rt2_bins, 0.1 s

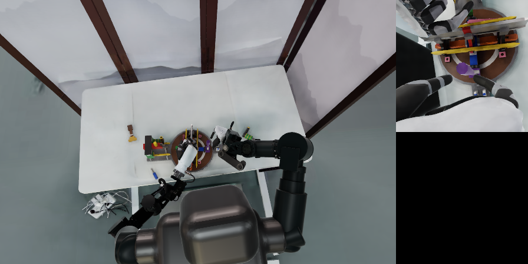R 405 -56 166, -14 54 -83, 96 -14 -26, 27, tips -30 130 184, -36 173 192, -34 130 137, -57 133 135, -75 133 133. L 423 65 155, 87 22 -45, 30 -95 12, 26, tips 47 129 181, 54 170 190, 48 129 136, 70 130 131, 89 132 128. Camera 40 19 1244, 36 -2 -93, -8 -100 -2

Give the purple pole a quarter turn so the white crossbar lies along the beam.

0 128 128 127 128 127 127 164 128 128 128 128 128 128 128 128 128 128 128 128 128 128 128 128 128 128 128 128 128 172 128 128 128 128 128 128 128 128 128 128 128 128 128 128 128
